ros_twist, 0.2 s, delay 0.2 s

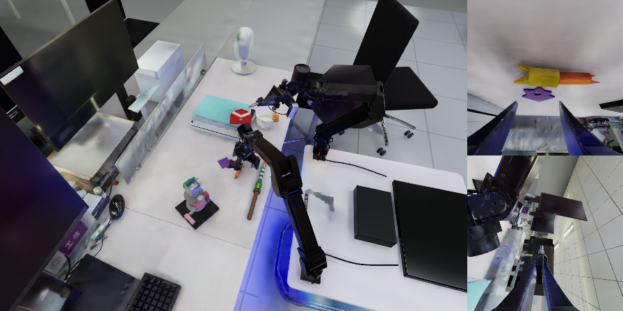R 290 -174 343, 64 77 1, -15 12 98, 10. L 395 -94 35, 48 -4 -88, 3 100 -3, 65. Camera 201 627 1023, 16 -60 -79, -97 -26 0

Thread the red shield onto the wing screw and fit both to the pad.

right_twist: {linear: {x: -0.002, y: 0.003, z: 0.001}, angular: {x: 0.00, y: -0.01, z: -0.01}}
right_gripper: {position: 0.000}
left_twist: {linear: {x: -0.049, y: -0.121, z: 0.038}, angular: {x: -1.01, y: -0.52, z: 0.29}}
left_gripper: {position: 0.066}
